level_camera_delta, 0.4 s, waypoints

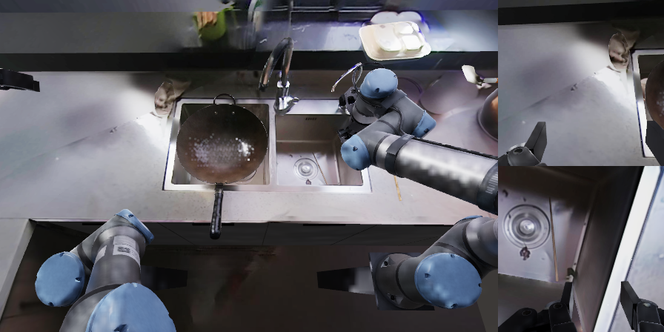R 358 791 447, 16 99 6, 95 -17 26, 45. L -499 429 376, -2 86 51, 100 3 -2, 87. Camera 1085, -1 92 40, 100 1 0

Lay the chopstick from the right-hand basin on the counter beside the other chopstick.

R469624507489499499501
